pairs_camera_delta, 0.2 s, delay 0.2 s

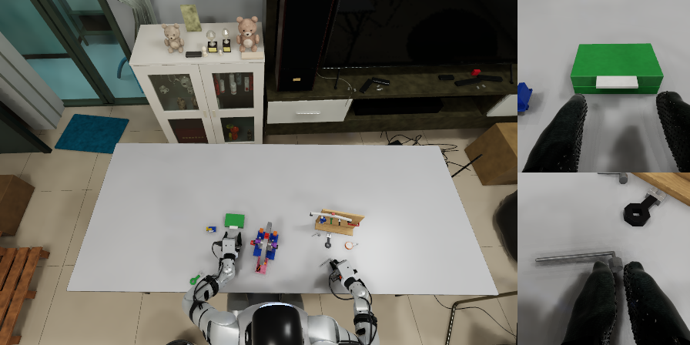R 318 383 1105, -34 -41 84, 88 -44 14, 9. L -114 270 1150, 6 -71 70, 100 5 -3, 47. Camera 1169, 0 -49 -87

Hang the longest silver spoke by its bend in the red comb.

R: position x=-4 y=-43 z=-68 rotation rx=+6.4 ry=+17.0 rz=-3.2 grip=-9 | L: position x=+0 y=+0 z=+0 grip=+1
